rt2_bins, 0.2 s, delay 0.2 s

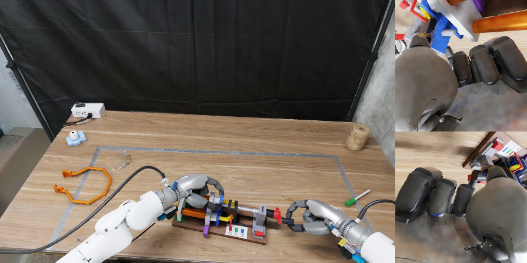R 377 -220 97, 8 49 -87, -99 17 1, 15, tips -68 -151 228, -67 -173 228, -31 -138 134, -12 -143 127, 7 -146 125. L 433 -11 106, -12 -69 -71, 98 -18 0, 28, tips -52 153 219, -53 192 221, -18 147 127, 0 152 117, 17 159 112. Camera -65 50 836, 75 2 -66, 4 -100 1

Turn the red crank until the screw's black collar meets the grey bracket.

0 141 125 126 128 128 128 255 128 128 128 128 128 128 128 128 128 128 128 128 128 128 128 129 129 128 128 128 129 214 128 128 128 128 128 128 128 128 128 128 128 128 128 128 128
